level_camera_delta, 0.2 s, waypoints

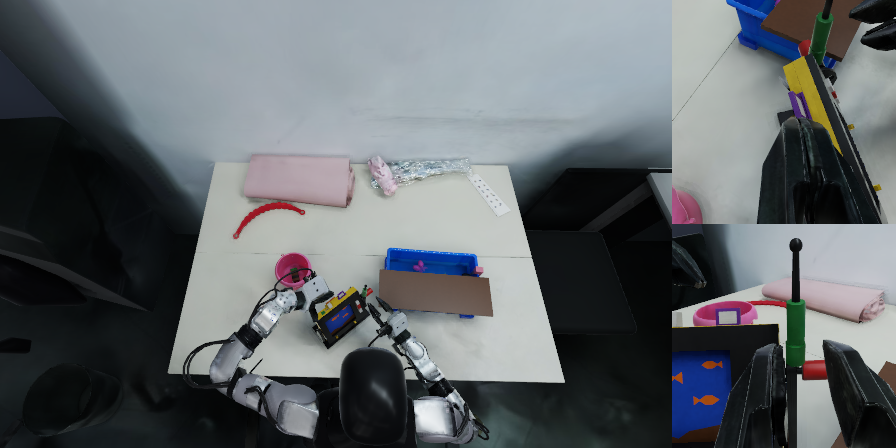R 99 984 263, -61 -3 79, 79 0 61, 24. L -26 959 281, 75 57 32, 39 0 -92, 0. Camera 1146, -1 88 47, 100 1 0

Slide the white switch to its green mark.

R500500500500500500501 L505517492500500500500
